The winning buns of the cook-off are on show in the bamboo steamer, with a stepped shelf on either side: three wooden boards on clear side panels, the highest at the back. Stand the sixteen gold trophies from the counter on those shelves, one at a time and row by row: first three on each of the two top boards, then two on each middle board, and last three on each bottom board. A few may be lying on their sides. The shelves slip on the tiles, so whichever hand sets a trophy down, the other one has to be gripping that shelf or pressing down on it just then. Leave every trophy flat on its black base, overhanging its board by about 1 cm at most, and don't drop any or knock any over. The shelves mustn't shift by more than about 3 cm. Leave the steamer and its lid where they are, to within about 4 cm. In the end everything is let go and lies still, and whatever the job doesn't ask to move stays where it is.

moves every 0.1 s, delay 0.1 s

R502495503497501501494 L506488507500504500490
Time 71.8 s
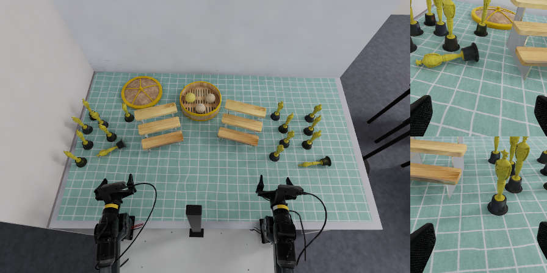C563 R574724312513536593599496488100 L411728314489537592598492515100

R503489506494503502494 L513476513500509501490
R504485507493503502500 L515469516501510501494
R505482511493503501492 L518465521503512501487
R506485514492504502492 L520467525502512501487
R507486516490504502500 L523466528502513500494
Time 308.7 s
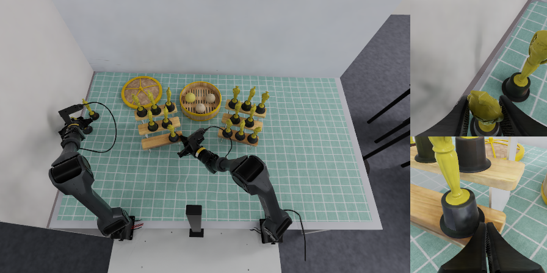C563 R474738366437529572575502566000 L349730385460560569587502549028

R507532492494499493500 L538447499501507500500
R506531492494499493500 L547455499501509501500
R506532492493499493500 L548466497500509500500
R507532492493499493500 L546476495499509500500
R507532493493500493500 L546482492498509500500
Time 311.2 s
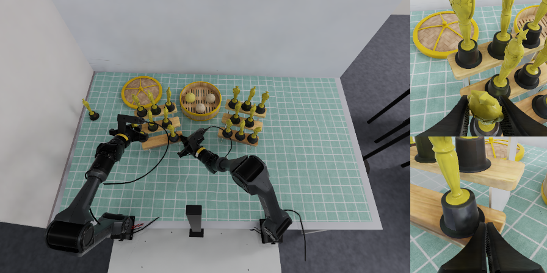C563 R474738366437529572575502566000 L433705361514560578598501481028

R507531493494499493500 L540510488501513500500
R507532493493500493500 L535512494502511500500
R506532492493499493500 L529512498502509500500
R507532492493499493500 L522512499501507501500
R507531493493500493500 L513512503500504501500
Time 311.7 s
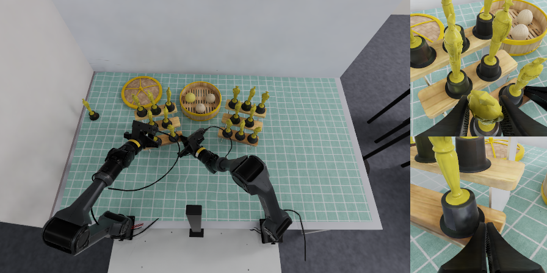C563 R474738366437529572575502566000 L446708358526559577594501467028

R507531492493499493500 L507511506
R507531493494499493500 L504510508
R507531493494500494500 L503509507
R506531492494499494500 L503507507
R507532492493499493500 L502505507
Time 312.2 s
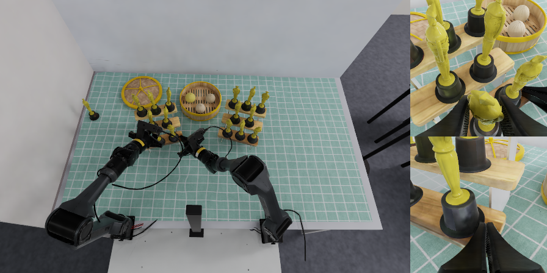C563 R474738366437529572575502566000 L448712361527559576594501466028

R507532493493500493500 L502504508500499500500
R507532492493499493500 L502503508
R507532493493499493500 L501501505
R507531493493500493500 L500499503
R507531492493499493500 L501498501
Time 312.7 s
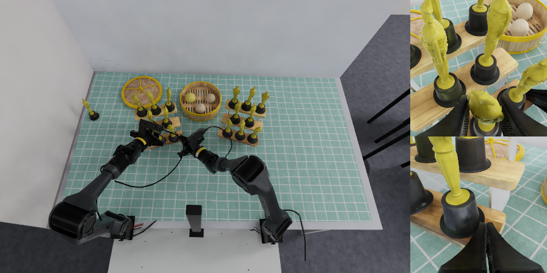C563 R474738366437529572575502566000 L448714363526560576594501467028

R507531492494499494500 L501498501
R507531493494500494500
R506531492493499493500
R507532492493499493500
R507532493493500493500
R507531492494499494500
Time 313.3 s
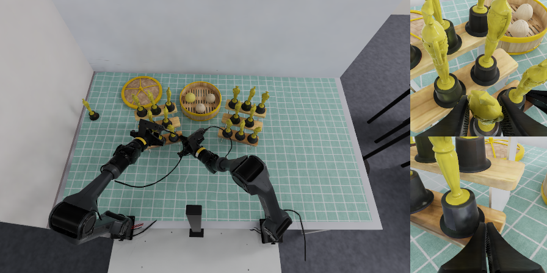C563 R474738366437529572575502566000 L448714363526560576594501467028

R507531493494499493500
R507532493493500493500
R507532492493499493500
R507532492493499493500 L500503501
R507532493493500493500 L499506501
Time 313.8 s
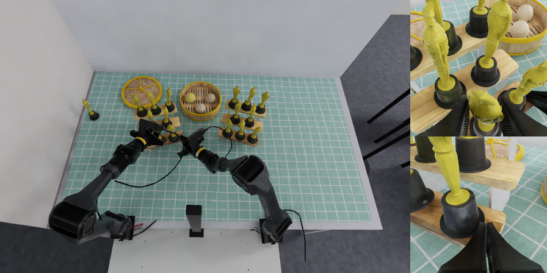C563 R474738366437529572575502566000 L448714364526559576594501467028

R507532492493499493500 L498506501
R507531492493499493500 L497508500
R507531493494500494500 L497511499
R506531492494499494500 L497511498
R507531492493499493500 L497511498499499500500
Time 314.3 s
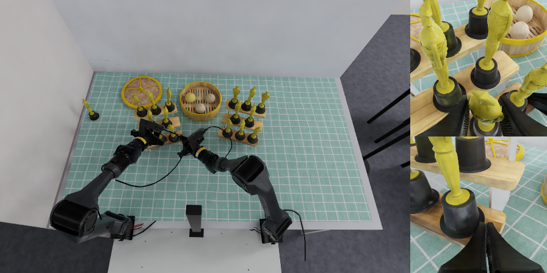C563 R474738366437529572575502566000 L449715364527559577594502466028

R507532493493500493500 L497510497
R507532492493500493500 L497510497
R507531493494499493500 L497510497
R508531493494499493500 L497510496
R508532493493500493500 L500500500500500500500
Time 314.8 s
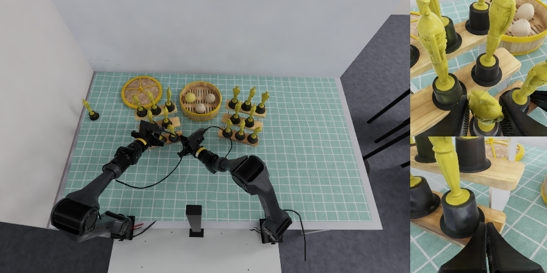C563 R474738366437529572575502566000 L448717364526557577594502466028

R507532492493499493500
R507532492493499493500
R507532493493500493500 L499502499
R507532492493499493500 L499502499
R507531492493499493500 L499502499
R507531493494500494500 L498505497498499500500
R506531492494499494500 L496507495496498500500
R507531493494499493500 L496508495496499500500
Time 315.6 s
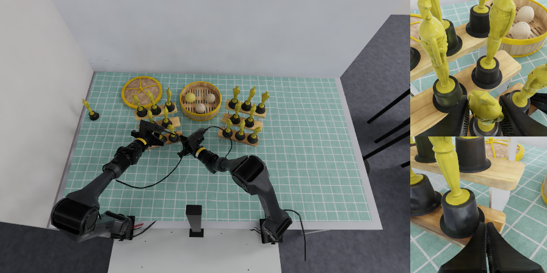C563 R474738366437529572575502566000 L448716365526557578594501467028

R508532493493500493500 L497510495497499501500
R507532492493499493500 L497510495
R507532492493499493500 L497511495
R507532493493500493500 L497512494
R506532492493499493500 L500500500500500500500
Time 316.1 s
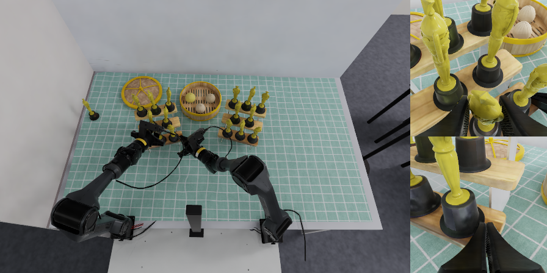C563 R474738366437529572575502566000 L448717365526557578595501468028

R507531492493499493500
R507531493494500493500
R507531493494499494500 L499502499
R507531493494499494500 L499502499
R507532493493500493500 L499502499
R507532492493499493500 L499502499499500500517
R507532492493499493500 L499502499499500500517
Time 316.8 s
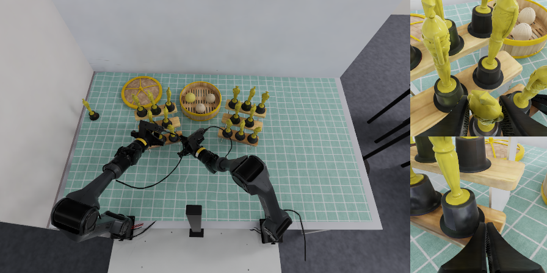C563 R474738366437529572575501566000 L448716365526556578595501468033

R507532493493500493500 L499503499499500501510
R507532492493499493500 L499503498
R507532492493499493500 L498502498
R507531493493500494500 L498502499
R506531492493499494500 L495496486
R507531492493499493500 L491489473
R507532492493500493500 L492490474
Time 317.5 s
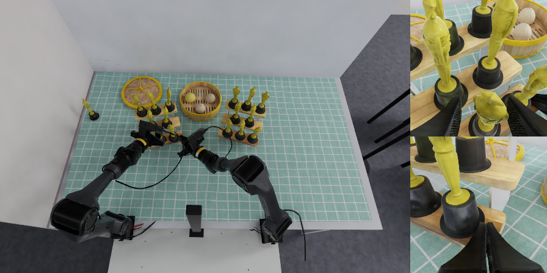C563 R474738366437529572575501566000 L447714363526556579595501467043

R506532492493499493500 L480493478497496501508
R507531493494499494500 L468496482496492501508
R507531493493500494500 L470498485496492501500
R507531492493499493500 L468502494495491501506
R507532492493499493500 L464505502495489501505
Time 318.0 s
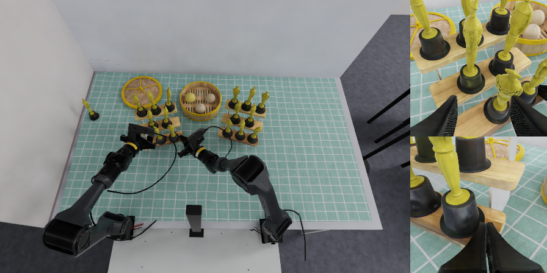C563 R474738366437529572575501566000 L438711358519557579597501475053

R507532493493500493500 L458505508495487501500
R506531492493499494500 L471503506496491501500
R507531492493499493500 L471505506495491501505
R507531493493500494500 L466505507494490501505
R506532492494499493500 L458506509494487500500
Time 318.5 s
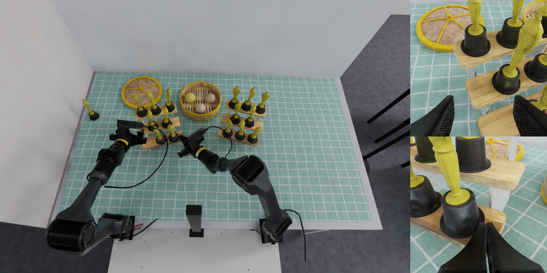C563 R474738366437529572575501566000 L424711362506560579600501491059

R506531492494499493500 L470505505495491500500
R507532492493499493500 L471505506495492500500
R507532493493500493500 L468504509495491500500
R507532493493500493500 L461503512494489500500
R507532493493499493500 L473504508495492500500
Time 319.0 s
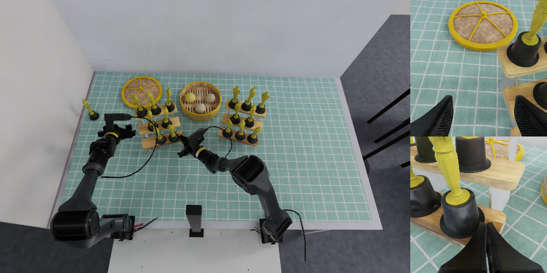C563 R474738366437529572575501566000 L409711368495564577600501506059

R507531493494499493500 L472504509495493499506
R507531493493500494500 L469504512495492499506
R507531492493499494500 L463503516495491499500
R507532493493499493500 L475503510496494499500
R507532492493500493500 L475504511496495500500
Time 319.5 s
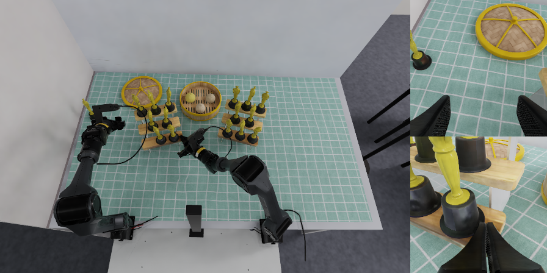C563 R474738366437529572575501566000 L397710375486566574598502517064

R507532492493499493500 L472504515496494499500
R507531492493499493500 L467504520496493499500
R507532493493500493500 L475504512496495499500
R506532492493499493500 L475506512496495499500
R507531493494499494500 L472507514496495499500
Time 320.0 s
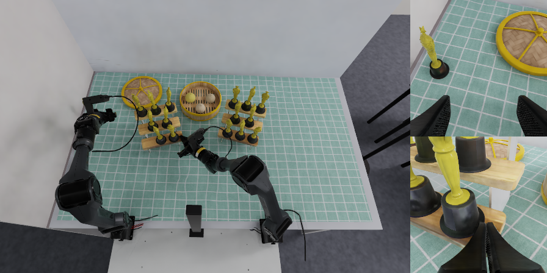C563 R474738366437529572575501566000 L386711383481568571597502525064

R507531493494500494500 L466507519496494499500
R507531492493500494500 L476507512497496499500
R507532492493499493500 L475508510497496499500
R507532493493499493500 L472509510496495499500
R507532493493500493500 L469510512496495499500
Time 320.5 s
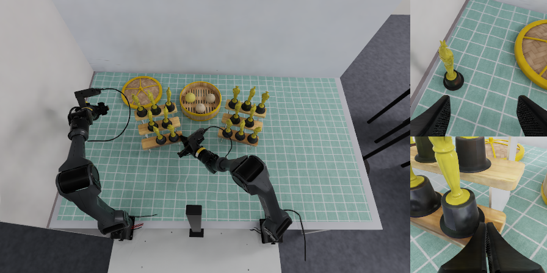C563 R474738366437529572575501566000 L374713391476569568595502532064

R507532492493500493500 L474509508496496499500
R507531493493499493500 L479509505497496499500
R508531493494499493500 L482508503497497499500
R507531493493500494500 L485507502497497499500
R506531492493499494500 L487507500497498499500
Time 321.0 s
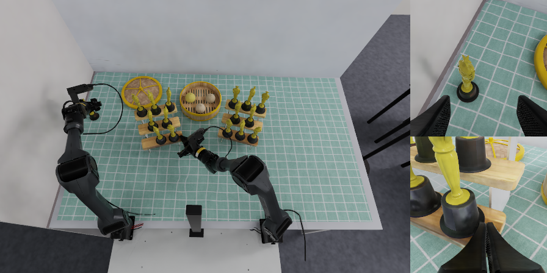C563 R474738366437529572575501566000 L365715396473571565593502537064

R507532492493499493500 L490506499498498499500
R507532493493500493500 L491505499
R507532492493499493500 L492505499498499499500
R507532492493499493500 L492505499498499499500
R507531493493500493500 L492505499497499499500
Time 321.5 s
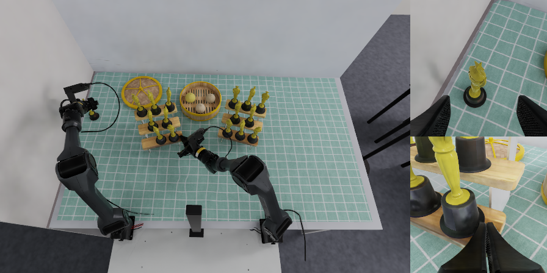C563 R474738366437529572575501566000 L361717397471571564592502539064

R506531492493499493500 L495504498
R507531492494499494500 L498503497
R507531493494500494500 L500503496
R507531492493499493500 L500502496
R507532492493499493500 L500502497
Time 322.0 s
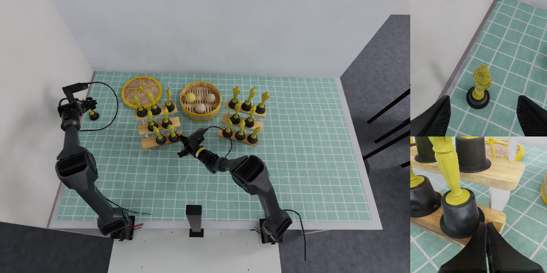C563 R474738366437529572575501566000 L360717397471572563592502540064

R507532493493500493500 L500501497
R506531492493499494500 L500501498
R507531492493499493500 L500502498
R507532493493500493500 L500501498
R507532492493499493500 L500502497
R507531493494499494500 L500502497
R507531493494500494500 L500502497
R506531492493499493500 L500501497
R507532492493499493500 L500502497
R507532493493500493500 L501502498
R507531492493499494500 L501501498
R507531492493499493500 L501501498
R507531493493500493500 L501502498
R507532492493499493500 L501501498
R507531492494499494500 L501501498
R507531493494500494500 L501501498
R506532492493499493500 L501501498
R507532492493499493500 L501501498
R507532493493500493500 L501501498
R507532492493499493500 L501501499
R507532492493499493500
R507531493493500494500
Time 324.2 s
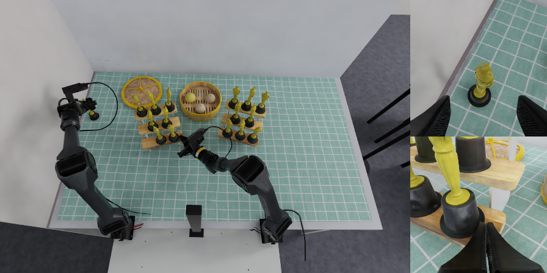C563 R474738366437529572575501566000 L359718397471573562592502540064

R507531492493499494500
R507531492493499493500 L497511508
R507532492493499493500 L494522517
R507532492493499493500 L491529523
R506531492494499493500 L490530526
R506531492494499493500 L490523525502500500494
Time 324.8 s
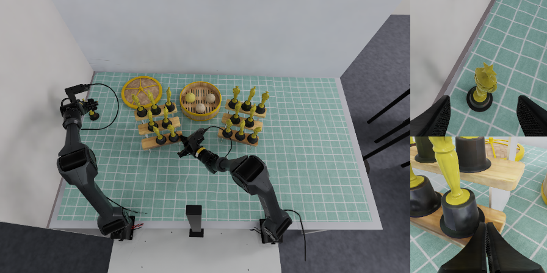C563 R474738366437529572575501566000 L357727402472575561592502540064

R506531492493499493500 L490517524502500501494
R507532493493500493500 L494508517502500501488
R507532493493500493500 L497502510503500501488
R507531493494499494500 L498499505502500501488
R507531493494499494500 L498497505502500501488
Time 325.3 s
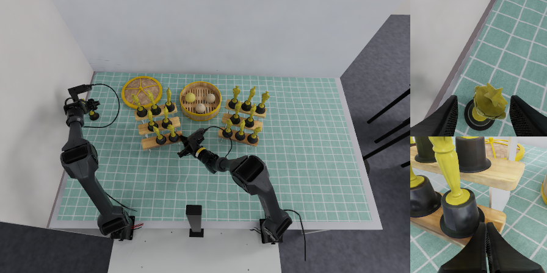C563 R474738366437529572575501566000 L355733407472574561592502540046

R507531493493500493500 L499498504502500501488
R507532492493499493500 L499498504502500501488
R507532492493499493500 L500498503501500500488
R507531493493500494500 L500499503501500500488
R506532492493499493500 L500499503501500500488
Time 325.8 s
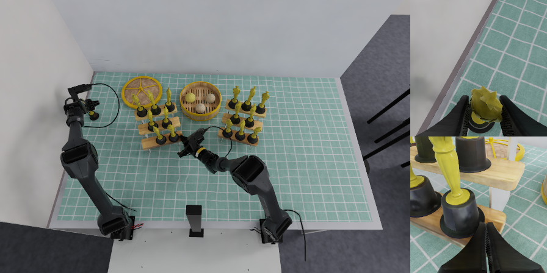C563 R474738366437529572575501566000 L355732407472574561592502540028

R507532492493499493500 L500499503501500500494
R507532493493500493500 L502484501501500500494
R507531492493499494500 L505469499501501500494
R507531492494499494500 L515466490501503500504
R507531493493500494500 L525465483502504501500
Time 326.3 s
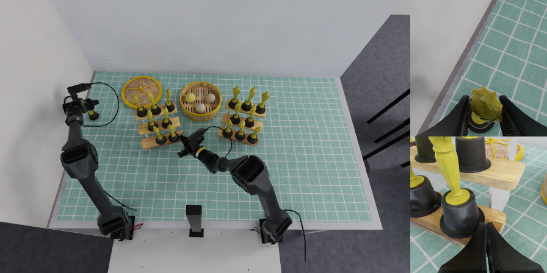C563 R474738366437529572575501566000 L355729406473575560592502539027

R507532492493499493500 L530470481502505501500
R507532492493499493500 L537479481502507500500
R507532492493499493500 L540485482502508500500
R506532492493499493500 L541487481502509501500
R507532492493499493500 L542486482503509501500
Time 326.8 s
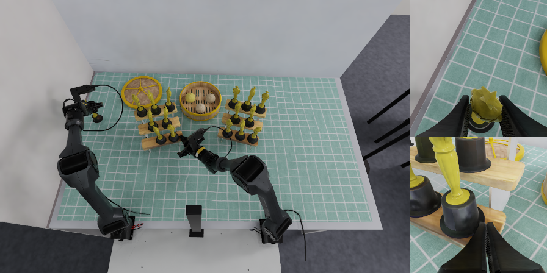C563 R474738366437529572575501566000 L368722396478576561595502532027

R507532492493499493500 L542485482503510501500
R506531492493499494500 L542486483503510501500
R506531492493499494500 L542486482503510500500
R507531492494499493500 L542487481503510500500
R507532492493499493500 L541487481503511500500
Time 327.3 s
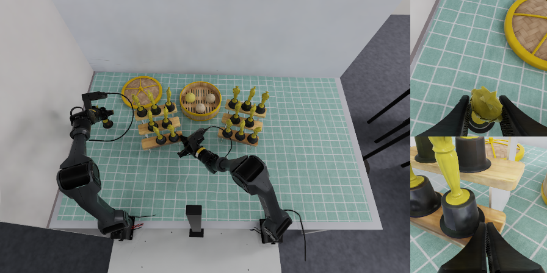C563 R474738366437529572575502566000 L385719386487576564598501519027

R506532492493499493500 L540488480503511501500
R507532492493499493500 L540490479503511501500
R506532492493499493500 L540491478503511500500
R506532492493499493500 L539492476503511500500
R506531492493499493500 L538492476503511500500
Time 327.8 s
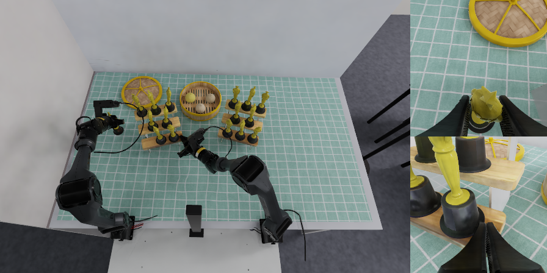C563 R474738366437529572575502566000 L400717376497575566600501503027

R507531492494499494500 L538493475503511500500
R507531493494499494500 L538492475503512500500
R506531492493499493500 L538492475502512500500
R506532492493499493500 L539492475502512500500
R507532492493499493500 L540492474502513500500
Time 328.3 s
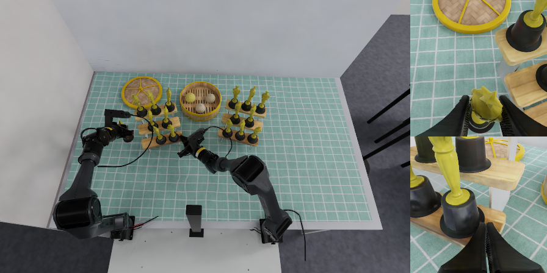C563 R474738366437529572575502566000 L416714364509574567599501485027

R507531492494499494500 L540491474502514499500
R506531492493499493500 L540489475501515499500
R507532492493499493500 L540491481501515499500
R507532492493499493500 L538493486501514499500
R506531492494499494500 L534495491501512499500
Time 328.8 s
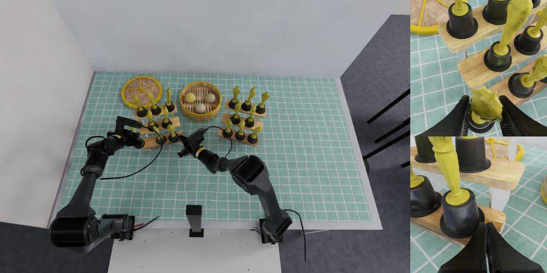C563 R474738366437529572575502566000 L431711356523573564594500466027

R506532492493499493500 L526496493501509500500
R507532492493499493500 L517499500501505500500
R507532492493499493500 L509502506
R506531492493499493500 L505503510
R506532492493499493500 L504504512
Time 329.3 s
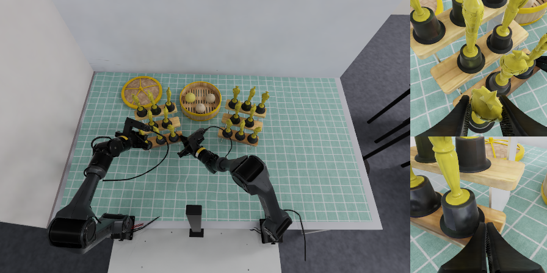C563 R474738366437529572575502566000 L436712356526573563592500461027

R506531492493499493500 L504503512
R506531492494499494500 L504502512
R507531492494499494500 L504501512
R507531493493499493500 L504501511
R507532492493499493500 L504499509
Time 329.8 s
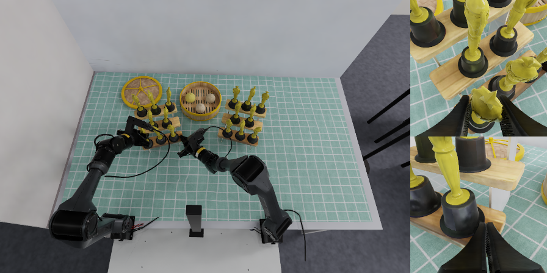C563 R474738366437529572575502566000 L436714359526574562592501461027

R507532492493499493500 L504498506
R506531492494499493500 L504497505
R506531492493499493500 L503497504
R506532492493499493500 L503497504
R507532492493499493500 L503498504
R507531493494499494500 L503498504
R506531492494499494500 L503498504
R506531492493499493500 L503498504
R507532492493499493500 L503498504
R507532492493499493500 L502498503
